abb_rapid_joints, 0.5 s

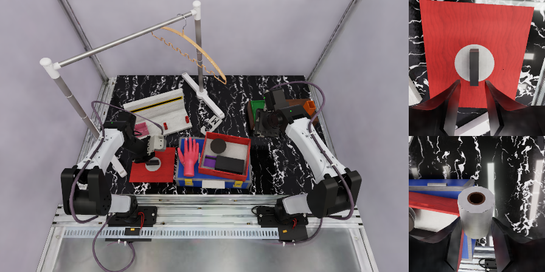R joints 15 79 73 -57 2 20, 289 -214 177, 44 8 -89, -5 -99 -11, 37. L joints -2 78 54 -63 29 85, 221 250 87, 3 -49 -87, -100 -5 0, 32. Camera -171 12 947, 50 0 -86, 0 -100 0
T_ROB_R: MoveAbsJ [15.4,79.3,73.2,-57.0,1.6,19.7], vmax, fine, tool0;
T_ROB_R: g_MoveTo 37.0;
T_ROB_L: MoveAbsJ [-1.7,78.4,53.7,-63.0,29.1,84.9], vmax, fine, tool0;
T_ROB_L: g_MoveTo 31.5;

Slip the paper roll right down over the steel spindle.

T_ROB_R: MoveAbsJ [2.8,71.4,59.4,-30.1,-7.2,2.9], vmax, fine, tool0;
T_ROB_R: g_MoveTo 22.6;
